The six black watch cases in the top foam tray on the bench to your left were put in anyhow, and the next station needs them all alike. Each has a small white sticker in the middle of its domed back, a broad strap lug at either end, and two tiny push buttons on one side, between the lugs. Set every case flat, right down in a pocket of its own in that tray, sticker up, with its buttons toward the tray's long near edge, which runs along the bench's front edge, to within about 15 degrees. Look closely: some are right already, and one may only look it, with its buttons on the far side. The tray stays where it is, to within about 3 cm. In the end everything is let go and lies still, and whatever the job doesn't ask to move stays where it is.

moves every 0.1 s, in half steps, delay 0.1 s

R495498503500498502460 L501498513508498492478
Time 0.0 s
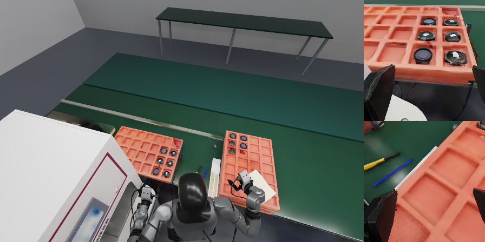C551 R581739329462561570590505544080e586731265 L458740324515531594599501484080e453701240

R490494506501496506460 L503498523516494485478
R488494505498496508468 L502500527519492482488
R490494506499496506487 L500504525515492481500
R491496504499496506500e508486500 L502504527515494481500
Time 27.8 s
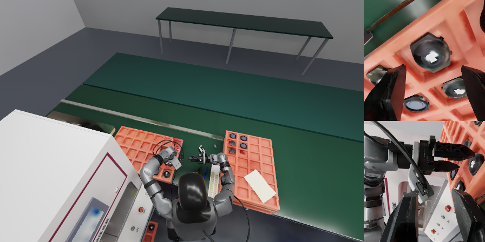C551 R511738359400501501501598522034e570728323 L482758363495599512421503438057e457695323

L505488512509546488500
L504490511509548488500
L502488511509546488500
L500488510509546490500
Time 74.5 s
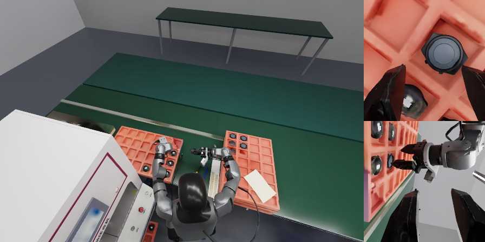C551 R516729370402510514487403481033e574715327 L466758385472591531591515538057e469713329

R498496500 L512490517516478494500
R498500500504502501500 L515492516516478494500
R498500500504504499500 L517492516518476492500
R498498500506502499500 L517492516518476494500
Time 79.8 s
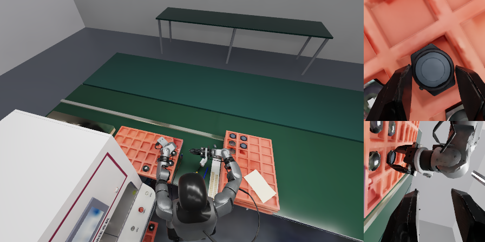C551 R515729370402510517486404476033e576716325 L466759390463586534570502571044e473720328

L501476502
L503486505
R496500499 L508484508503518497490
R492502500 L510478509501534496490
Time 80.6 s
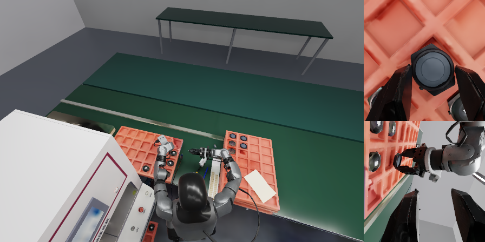C551 R514729370402511517485404477033e575716326 L468754391475587543587501549044e469717328

R485498503 L519472505500548498490
R485498503 L519472505502546499490
R487500503 L516472502502546500490
R485500501 L512472501503546503490
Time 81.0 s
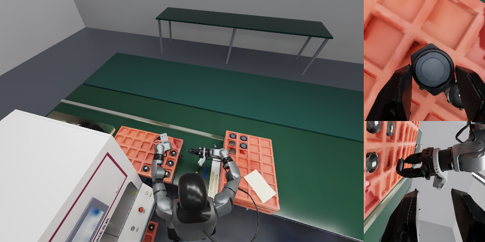C551 R512729371402510517486404476033e574717326 L472751392487587548596500526044e467713328

R485500501 L514470501503546503490
R485500501 L515470499503546503490
R484500500 L513472499503544503490
R485500501 L511472496505544503490
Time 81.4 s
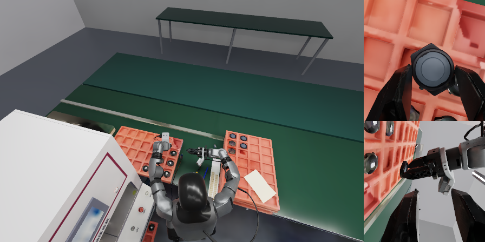C551 R510729371402510517486404477033e573717327 L475747392502586551600501495044e464708328

R485500503 L513472497505544503490
R485500503 L514472495507544506490
R485500503 L513472497507544506490
R485502501 L513470497507544504490
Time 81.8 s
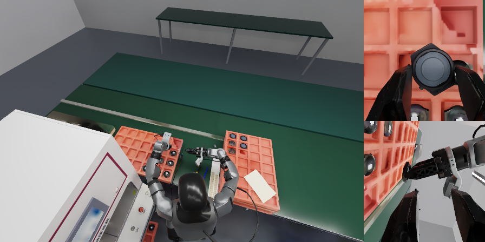C551 R508730371402510517486404476033e572718327 L477744390513585550595504468044e461704326

R485500501 L511470496509542504490
R485500501 L511470496510542502490
R485500503 L515470495510544502490
R485500503 L515466495512544503490
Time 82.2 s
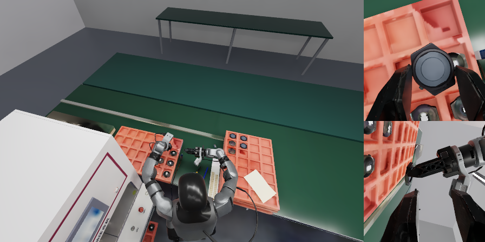C551 R506730372402510517486404477033e571718328 L480742388525585547582507444044e457701324

R485500503 L512468493512544501490
R485502501 L512466493512542501490
R485502501 L516466494513544499490
R485500501 L516464494515544499490
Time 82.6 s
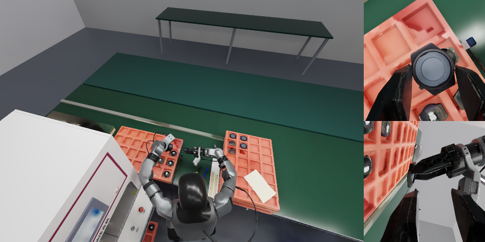C551 R504730372402510517486404477033e569718328 L483740385536584541564510423044e454700322

R484500500 L513464491515542499490
R485500501 L513464489515542497490
R485500501 L515464487515542497490
R485500503 L515464487515544495490
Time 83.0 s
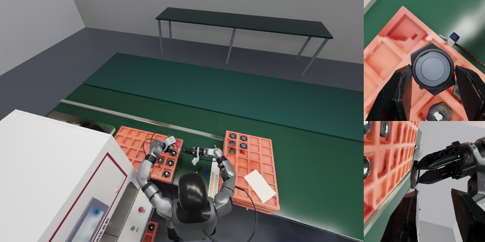C551 R502730372402510517486404477033e568718329 L486737381546582534541514410044e452699320

R483500502 L512470484514542495490
R485500501 L510472486512538493490
R490502500 L502480490508524494490
R490500500 L502480492508520494490
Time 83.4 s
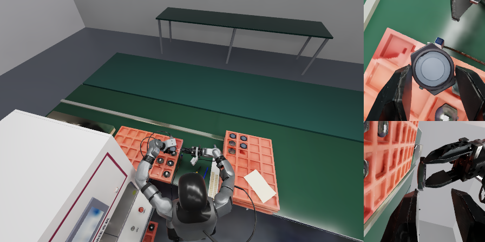C551 R500730373402510518486404477033e567719329 L489735376554580524517518403044e450699319

R488500499 L502480492508520492490
R488500499 L502480492508520492490
R490502500 L501480496508514492490
R488502499 L503478503506506491490
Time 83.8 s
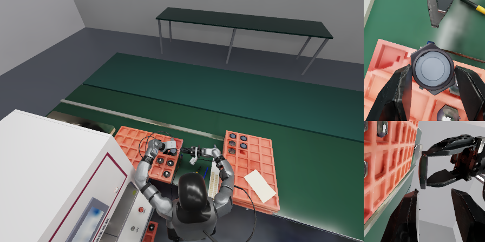C551 R499730373402510518486404477033e566719330 L490734373558579518503520402044e450700319

R484502500 L505480505504500493490
R484500500 L508480508504496493490
R485502501 L509482506504496493490
R485502501 L510480509506496493490
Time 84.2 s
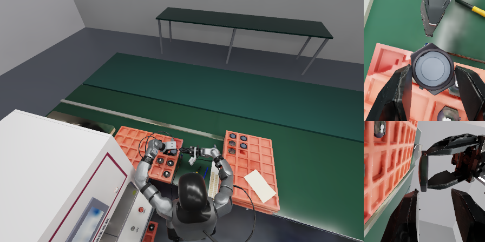C551 R497730373402509518487404477033e565719330 L491735372558579517502520402044e450700319

R485502501 L510478509506496493490
R485504501 L510478509504494493490
R486504499 L510476509504496493490
R484502498 L512474509506496493490
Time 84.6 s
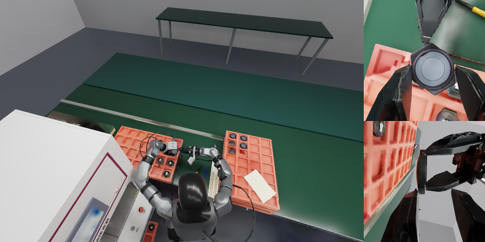C551 R496731374402510518486404477033e564719331 L492735372557580517503519402044e450700319

R482500496 L515474508506498491490
R481500495 L519472509508500492490
R479500493 L521470507506502491490
R475500492 L523470506506502491490
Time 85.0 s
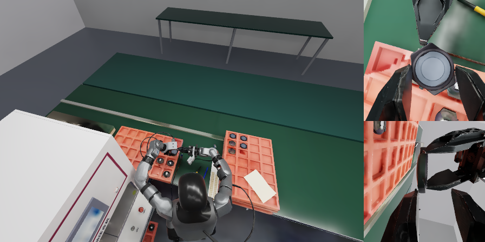C551 R496731375402510520485404477033e563719331 L492736373557580519505519402044e450700319

R478498491502494500500 L521468505506502491490
R482498490502494500500 L521468505509504490490
R483496486502494500500 L521468507509504490490
R483496486502494500500 L521466507509506490490
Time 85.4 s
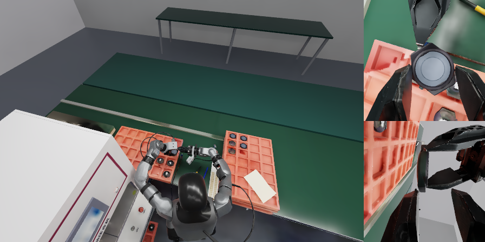C551 R495731376403511521484404477033e562719331 L492736373556581519506519402044e449700318

R483496486501492502500 L521468505509504490490
R483496486500492502500 L519468505509504490490
R485496486501492502500 L521468505507504489490
R483498484502492500500 L519468507507504489490
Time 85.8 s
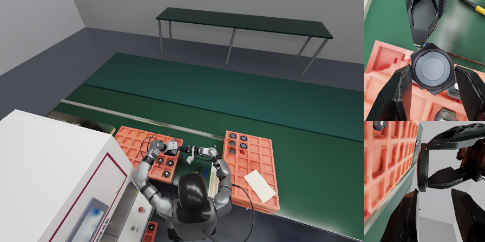C551 R495731376403510521485404477033e562719331 L492736373556580519506519402044e449700318

R485498484502492500500 L519470507507504489490
R487498487500494500500 L519470507508504492490
R487498485500494500500 L519470505508504492490
R487498485500494500500 L519472505506504491490
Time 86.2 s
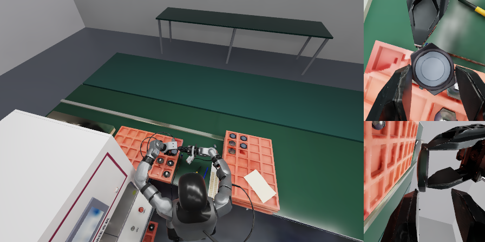C551 R495731376403510521484404476033e562719331 L492736373557580519506519402044e449700318

R487498485498494501500 L519470505508504492490
R487498487498494501500 L519470507508504492490
R487498487499492504500 L519470507508504492490
R487500487500492502466 L519470507508504492490
